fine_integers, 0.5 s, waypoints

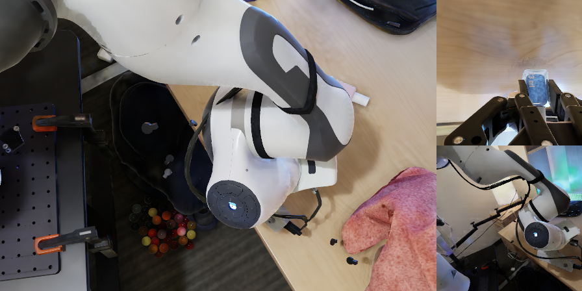R 594 23 39, 47 49 -73, -63 77 10, 28. Camera 395 -275 926, 4 31 -95, 99 -13 0
59350,2309,3921,-7747,23137,4391,2813

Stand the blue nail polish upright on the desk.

60148,2197,3855,-9261,22045,3816,12
